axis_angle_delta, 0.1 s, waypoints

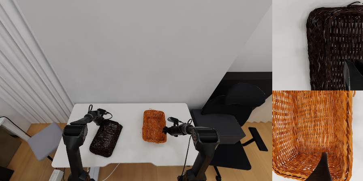R 330 -250 138, 32 27 -91, -13 -94 -32, 62. L 407 268 137, 19 -7 -98, -34 -94 0, 7. Camera -116 17 1105, 68 -2 -73, -2 -100 1

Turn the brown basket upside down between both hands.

right position: -0.8 -1.5 -1.0; rotation: 0.17 0.22 0.96 3.5; gripper: 6.1
left position: -0.1 0.0 0.0; rotation: -0.29 0.59 -0.75 0.2; gripper: 0.6
